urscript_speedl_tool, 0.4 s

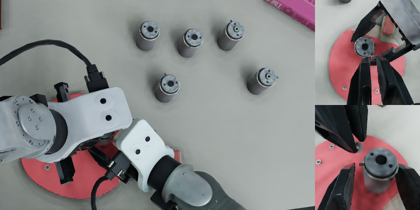R 31 693 136, -73 40 55, 61 1 79, 45. L 22 641 122, 48 87 15, 31 -1 -95, 7. Camera 733, 16 96 25, 99 -16 0

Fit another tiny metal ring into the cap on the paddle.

speedl(in_tool([0.000, 0.000, 0.000, 0.00, 0.00, 0.00]), a=5) # right
rq_move(112) # right
speedl(in_tool([0.013, -0.006, 0.020, 0.00, 0.00, 0.00]), a=5) # left
rq_move(247) # left
